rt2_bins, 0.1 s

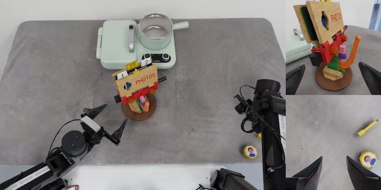R 230 -411 139, 20 -26 -94, -84 -55 -3, 40. L 238 85 168, 77 -61 -17, -62 -78 1, 90. Camera -12 -12 873, 42 -1 -91, -1 -100 0

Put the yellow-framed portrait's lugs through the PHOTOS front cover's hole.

0 113 124 118 130 130 111 141 128 128 128 128 128 128 1
